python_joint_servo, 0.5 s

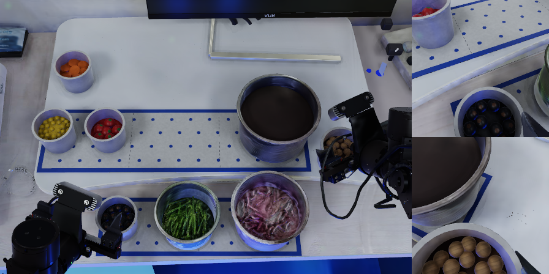R joints -2 85 62 -23 -20 -20, 411 -257 110, 64 31 -70, 43 -90 0, 78. L joints -20 60 22 11 0 2, 312 182 59, 80 -33 -50, -37 -93 1, 87. Camera -2 -2 857, 50 -2 -86, -2 -100 1
right.servo_j([-0.031, 1.477, 1.088, -0.405, -0.343, -0.343])
right.gripper.move(0.078)
left.servo_j([-0.353, 1.056, 0.383, 0.199, -0.005, 0.029])
left.gripper.move(0.087)

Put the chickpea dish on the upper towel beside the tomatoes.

right.servo_j([0.187, 1.321, 0.991, -0.442, -0.216, -0.212])
right.gripper.move(0.055)
left.gripper.move(0.088)
